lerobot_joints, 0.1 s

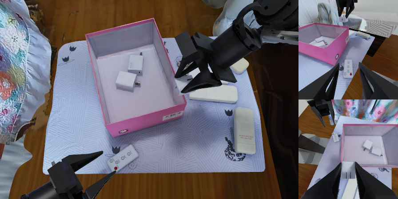R joints -49 -49 84 85 -23 -5 49, 514 -124 165, -9 64 -77, 99 14 0, 35. L joints -9 39 -38 -92 17 -10 24, 380 72 90, 43 -83 -35, -89 -46 0, 50. Torso joints -163. Base. Camera 320 -25 551, 39 -5 -92, -16 -99 -1
{"right_j1.pos": -49.0, "right_j2.pos": -49.0, "right_j3.pos": 83.7, "right_j4.pos": 84.6, "right_j5.pos": -23.3, "right_j6.pos": -4.6, "right_j7.pos": 49.1, "right_grip.pos": 39, "left_j1.pos": -8.9, "left_j2.pos": 39.3, "left_j3.pos": -38.4, "left_j4.pos": -91.8, "left_j5.pos": 17.2, "left_j6.pos": -10.4, "left_j7.pos": 24.3, "left_grip.pos": 56, "t1.pos": -162.7, "forward.pos": 0.0, "left.pos": 0.0, "turn_left.pos": 0.0}

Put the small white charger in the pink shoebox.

{"right_j1.pos": -48.5, "right_j2.pos": -46.1, "right_j3.pos": 82.2, "right_j4.pos": 83.9, "right_j5.pos": -22.6, "right_j6.pos": -7.3, "right_j7.pos": 48.8, "right_grip.pos": 0, "left_j1.pos": -8.9, "left_j2.pos": 39.3, "left_j3.pos": -38.4, "left_j4.pos": -91.8, "left_j5.pos": 17.2, "left_j6.pos": -10.4, "left_j7.pos": 24.3, "left_grip.pos": 58, "t1.pos": -162.7, "forward.pos": -0.1, "left.pos": 0.0, "turn_left.pos": 0.0}
